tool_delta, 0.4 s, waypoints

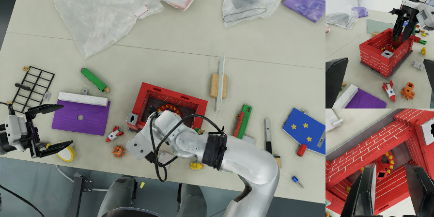R -18 724 138, -17 96 21, -69 -27 67, 31. L -229 646 123, 94 14 32, 33 -1 -94, 82. Camera 837, 0 97 24, 100 0 0

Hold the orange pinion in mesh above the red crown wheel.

R551507499486538547501 L500500500500500500501
